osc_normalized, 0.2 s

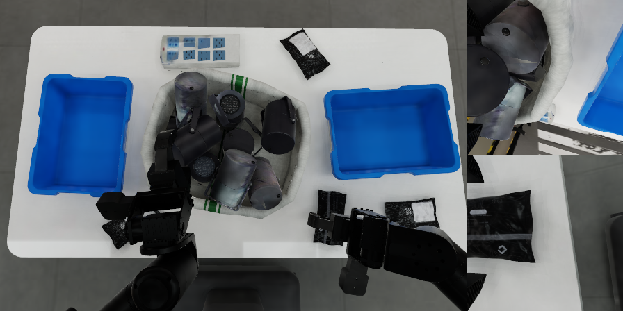R 285 -251 11, 16 4 -99, 12 99 6, 94. L 444 123 153, 73 -5 -68, 67 20 71, 94. Camera 300 8 874, 17 -1 -99, 1 -100 1

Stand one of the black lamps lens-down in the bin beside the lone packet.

[0.000, 0.000, 0.000, 0.000, 0.000, 0.000, -0.99, 0.005, -0.001, 0.001, 0.000, 0.000, 0.000, -0.99]
